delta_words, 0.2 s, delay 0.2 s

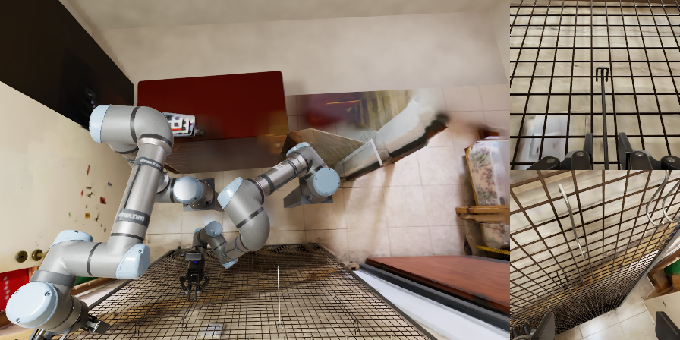R -481 806 -283, -17 89 -42, -94 -1 34, 88. L -267 1165 -318, 2 -54 -84, -100 1 -2, 27. Camera 2401, 0 98 20, 100 0 0

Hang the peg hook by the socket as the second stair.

R right 0 tipaway 0 L left 2 up 21 near 22 tipnear 1 tipleft 1 close 10
